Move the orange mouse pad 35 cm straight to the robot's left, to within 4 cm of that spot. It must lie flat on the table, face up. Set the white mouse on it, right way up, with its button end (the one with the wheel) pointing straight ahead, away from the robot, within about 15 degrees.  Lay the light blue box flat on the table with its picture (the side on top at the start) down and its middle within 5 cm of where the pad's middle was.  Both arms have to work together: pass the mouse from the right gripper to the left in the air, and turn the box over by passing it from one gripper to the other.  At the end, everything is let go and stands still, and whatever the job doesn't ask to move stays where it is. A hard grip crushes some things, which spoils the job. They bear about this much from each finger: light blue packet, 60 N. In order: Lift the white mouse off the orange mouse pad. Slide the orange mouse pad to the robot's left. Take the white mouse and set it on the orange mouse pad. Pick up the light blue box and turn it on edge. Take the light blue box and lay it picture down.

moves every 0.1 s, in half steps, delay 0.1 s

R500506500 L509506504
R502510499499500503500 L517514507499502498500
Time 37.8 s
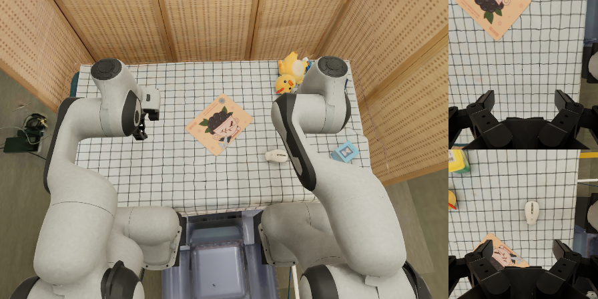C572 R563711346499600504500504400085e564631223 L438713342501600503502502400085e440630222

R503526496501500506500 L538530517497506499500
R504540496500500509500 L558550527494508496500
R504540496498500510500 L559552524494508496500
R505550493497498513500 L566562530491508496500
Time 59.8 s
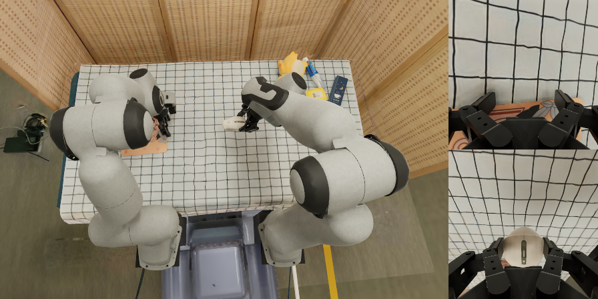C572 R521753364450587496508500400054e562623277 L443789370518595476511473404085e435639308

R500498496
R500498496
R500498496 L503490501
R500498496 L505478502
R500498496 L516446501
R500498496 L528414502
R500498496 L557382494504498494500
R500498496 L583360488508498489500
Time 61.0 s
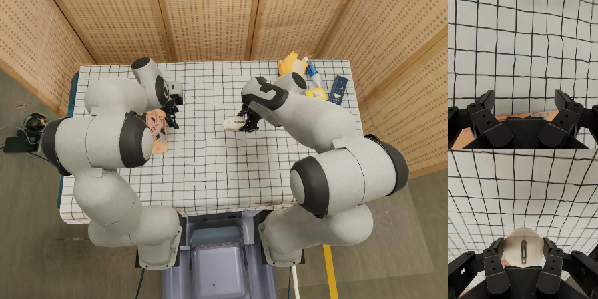C572 R521753364450587496508500400054e561623277 L457768372525595482509479403085e438630294

R499496498 L621408447520496477500
R499496498 L629402449523498475500
R499496498 L630398447526498476500
R499496498 L627398446526498476500
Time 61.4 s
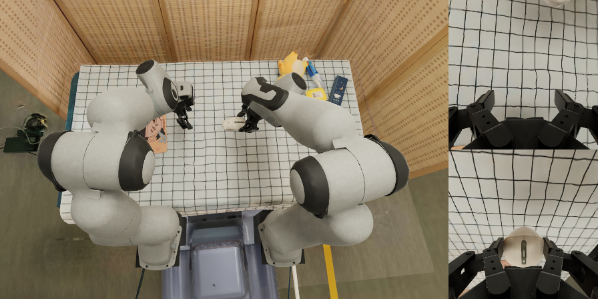C572 R521754364450587496508500400054e561623277 L473758369536593489509485401085e441626284

R499496498 L625400447527498478500
R499496498 L615422452522498482500
R499496498 L606446456517498485500
R500496500 L581468464513498489500
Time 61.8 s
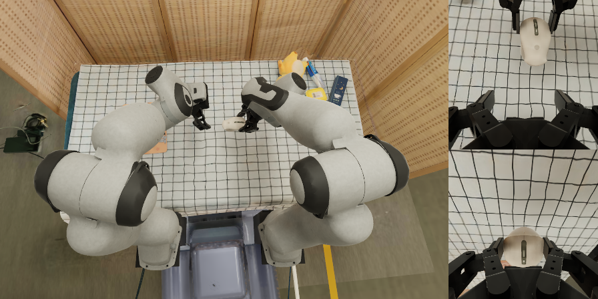C572 R521754364450587496508500400054e562623276 L493746365547589500508496400085e444623271

L570496474508498494500
L563514482506500495500
L548516485
L546524488
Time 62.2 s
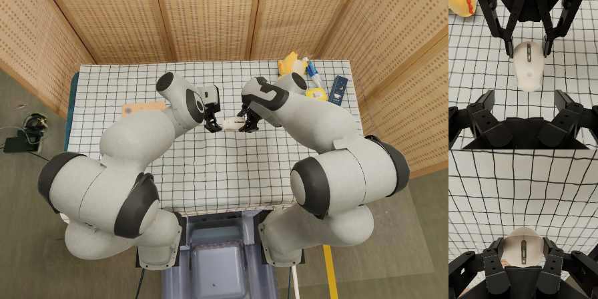C572 R521753364450587496508501400054e562623276 L503745363549587504509500400085e446623269

L543526492
L545524496
L541516497
L538514499
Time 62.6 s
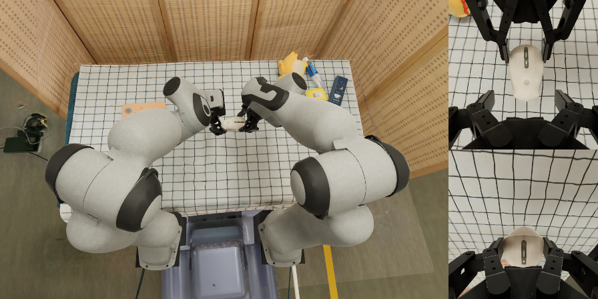C572 R521753364450587496508500400054e562623276 L508750362549587504509500400085e447624273

L533512499
L530510498
L528510497
L528508497
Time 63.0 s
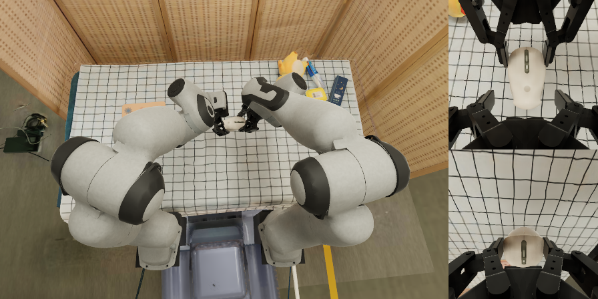C572 R521753364450587496508500400054e562623276 L509752362549587504509500400085e448624276

L528510497
L528508497
L525504496
L521498496
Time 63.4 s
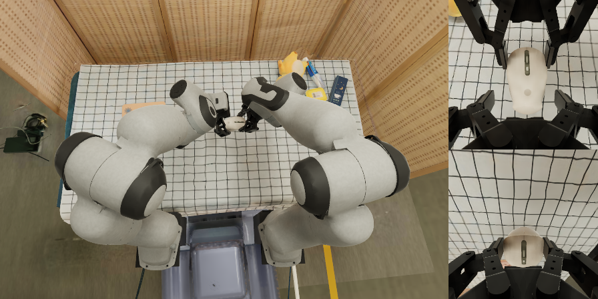C572 R521753364450587496508500400054e562623276 L511754362549587504509500400085e449625278

L519494497
L518492496
L518492496501498497460
L517494494501498497460
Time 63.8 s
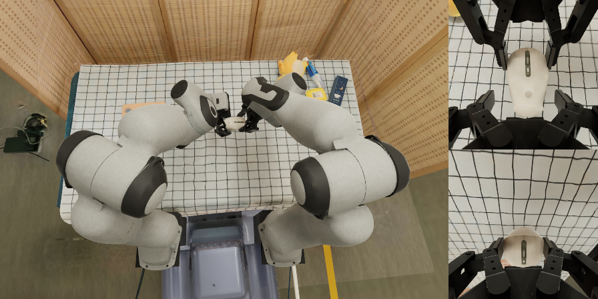C572 R521753364450587496508500400054e562623276 L511755363549587504508500400084e449625279

L517494494501498497460
L517494494501498497460
R497500495 L514492497501498497460
R496500496 L513492498501498497460
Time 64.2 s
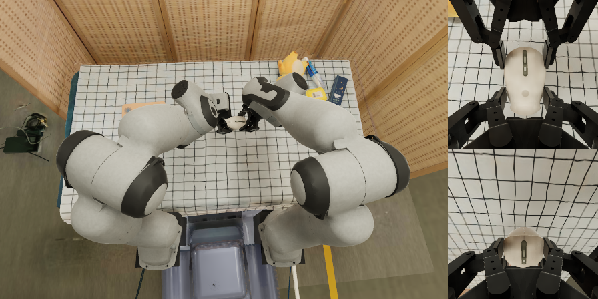C572 R521753364450587497508501400054e562623276 L512755362549587504508500400051e449625279

R496500496 L513492498501498497460
R496500496 L513492498501498497460
R496500496 L513492498
R496500496 L513492498
R496500496 L513492498
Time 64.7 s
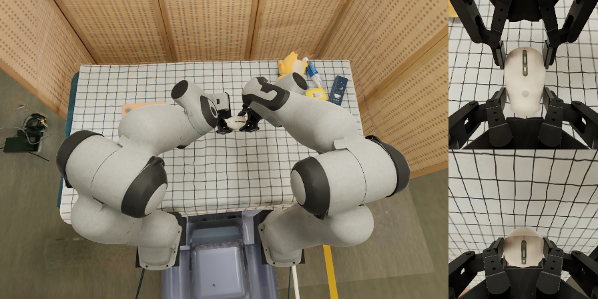C572 R521753364450587497508501400054e562623276 L512755362549587504508500400051e449625279

R496500496 L513492498
R493500495 L513492498
R493500495 L511492499
R491500496 L511492499
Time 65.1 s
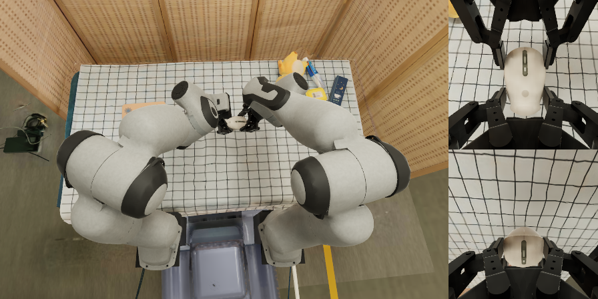C572 R522753364450587497508501400054e562623276 L512755362550587504509500400051e449625279

R491500496 L509492500
R491500496 L509492500
R491500496 L509492500
R491500496 L509492500
R491500496 L509492500
R491500496 L509492500
R491500496 L509492500
R491500496 L509492500
R491500496 L509492500
R491500496 L509492500
R491500496497500499531 L509492500
R491500496497500499531 L509492500
R491500496497500499531 L509492500
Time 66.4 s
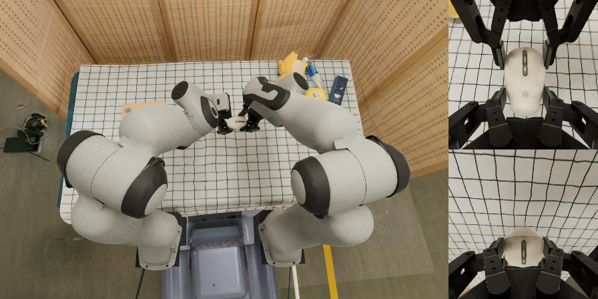C572 R521753364450587496509501400058e562623276 L512755362550587504509500400051e449625279

R493500499499500498524 L506494499
R502500508503504496511 L496500497
R504502509 L487504497
R507502510 L487504497
